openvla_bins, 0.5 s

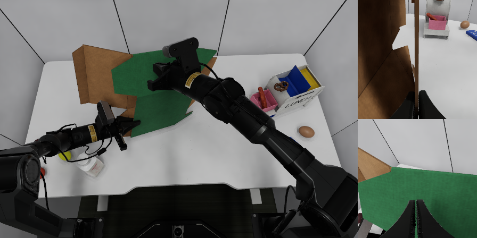R -52 -128 600, -64 -40 65, 77 -38 52, 0. L -140 9 789, 86 -23 46, 44 81 -40, 3. Camera 880, 0 -42 -91

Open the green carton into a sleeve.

114 120 123 130 123 125 0 128 128 128 128 128 128 0
